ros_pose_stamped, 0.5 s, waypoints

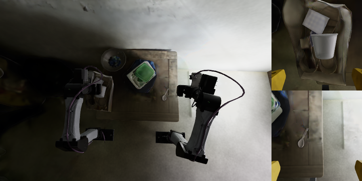R 280 -304 303, 46 0 -89, -1 -100 0, 94. L 286 276 240, 32 7 -94, 1 -100 -7, 87. Camera 59 -27 1050, 26 3 -96, 4 -100 -2
right_pose: {position: {x: 0.2797, y: -0.3044, z: 0.3029}, orientation: {x: -0.971, y: 0.004, z: -0.237, w: 0.001}}
right_gripper: {position: 0.0944}
left_pose: {position: {x: 0.2863, y: 0.2765, z: 0.2395}, orientation: {x: -0.986, y: 0.001, z: -0.163, w: 0.037}}
left_gripper: {position: 0.0865}

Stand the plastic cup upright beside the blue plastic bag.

left_pose: {position: {x: 0.3010, y: 0.2501, z: 0.1596}, orientation: {x: -0.992, y: -0.036, z: -0.063, w: 0.102}}
